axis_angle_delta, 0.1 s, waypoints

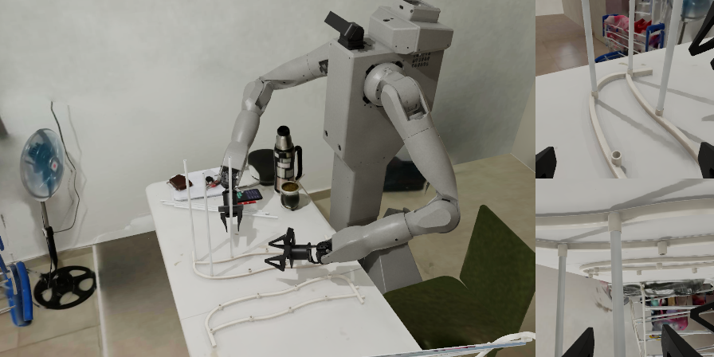R 579 39 114, 20 79 -57, -97 25 1, 42. L 490 221 115, 85 -51 -15, -51 -86 0, 89. Camera 1002 1540 1421, -29 -77 -56, -93 36 0

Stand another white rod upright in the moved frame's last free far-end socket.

right position: -0.2 -4.3 5.1; rotation: -0.19 -0.90 -0.39 0.8; gripper: 9.0
left position: 0.1 -0.1 0.0; rotation: -0.03 0.99 -0.10 0.7; gripper: 9.0
